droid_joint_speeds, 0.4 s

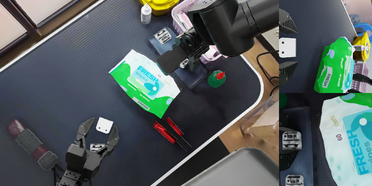R joints -102 -54 130 -125 -41 53 29, 354 -234 42, 1 1 -100, 100 8 1, 43. L joints 29 37 -10 -125 9 23 -26, 315 92 25, 50 -65 -57, -79 -61 -1, 65. Camera 196 35 960, 15 -10 -98, -54 -84 0

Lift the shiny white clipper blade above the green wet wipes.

[0.03, 0.01, -0.02, 0.01, -0.02, 0.03, -0.03, 0.46, 0.00, -0.01, 0.00, 0.02, 0.00, -0.02, 0.01, 0.54]
